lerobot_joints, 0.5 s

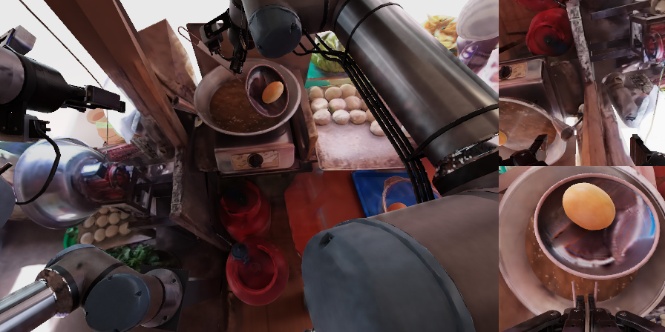R joints 110 -70 70 -108 -82 -60, 612 104 347, 24 25 -94, -97 15 -21, 6. L joints 71 -127 112 -103 -82 -16, 373 355 427, 50 -3 -87, 1 100 -3, 88. Camera 85 -12 759, 46 10 -88, 11 -99 -5
{"right_j1.pos": 110.1, "right_j2.pos": -70.1, "right_j3.pos": 70.2, "right_j4.pos": -108.3, "right_j5.pos": -81.8, "right_j6.pos": -60.5, "right_grip.pos": 6, "left_j1.pos": 71.2, "left_j2.pos": -126.8, "left_j3.pos": 111.6, "left_j4.pos": -103.1, "left_j5.pos": -82.3, "left_j6.pos": -16.4, "left_grip.pos": 100}

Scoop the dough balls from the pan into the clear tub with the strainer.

{"right_j1.pos": 109.2, "right_j2.pos": -71.5, "right_j3.pos": 66.5, "right_j4.pos": -103.4, "right_j5.pos": -81.6, "right_j6.pos": -61.3, "right_grip.pos": 0, "left_j1.pos": 71.2, "left_j2.pos": -126.8, "left_j3.pos": 111.6, "left_j4.pos": -103.1, "left_j5.pos": -82.3, "left_j6.pos": -16.4, "left_grip.pos": 100}
